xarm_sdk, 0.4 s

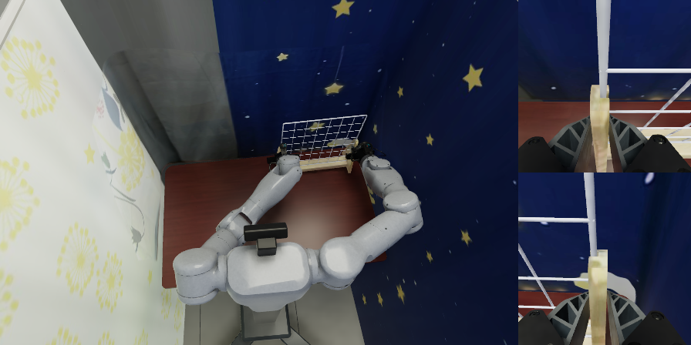R 606 -472 170, 86 6 -50, 6 -100 -1, 12. L 584 -118 176, 73 5 -69, 7 -100 0, 12. Camera -194 33 1385, 50 -3 -87, -8 -100 -1
right.set_servo_cartesian([606.1, -471.6, 170.1, -178.9, -60.0, 2.7])
right.set_gripper_position(134)
left.set_servo_cartesian([583.6, -118.5, 176.1, -179.9, -46.7, 3.9])
left.set_gripper_position(133)

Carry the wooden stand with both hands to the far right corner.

right.set_servo_cartesian([606.3, -486.4, 156.9, -179.0, -60.0, 2.3])
right.set_gripper_position(0)
left.set_servo_cartesian([587.7, -133.5, 164.4, -179.4, -46.6, 3.1])
left.set_gripper_position(0)
